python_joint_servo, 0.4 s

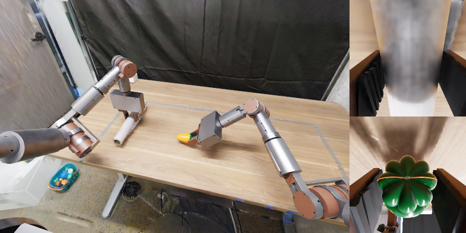R joints -42 99 85 -55 39 87 114, 653 65 37, -2 67 -74, -100 -2 1, 36. L joints -137 -76 113 -80 -32 118 -36, 705 380 48, 1 0 -100, 1 -100 0, 43. Torso joints 504. Base. Head 14 40. Camera 146 20 592, 74 18 -65, 24 -97 0
right.servo_j([-0.739, 1.726, 1.490, -0.964, 0.673, 1.512, 1.987])
right.gripper.move(0.036)
left.servo_j([-2.396, -1.319, 1.978, -1.402, -0.565, 2.055, -0.629])
left.gripper.move(0.043)
torso.move(0.504)
base.move(0.000, 0.000, 0.000)
head.move(0.248, 0.697)

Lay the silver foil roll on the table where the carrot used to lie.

right.servo_j([-0.738, 1.724, 1.487, -0.958, 0.675, 1.501, 1.985])
right.gripper.move(0.032)
left.servo_j([-2.389, -1.319, 1.978, -1.400, -0.562, 2.047, -0.627])
left.gripper.move(0.037)
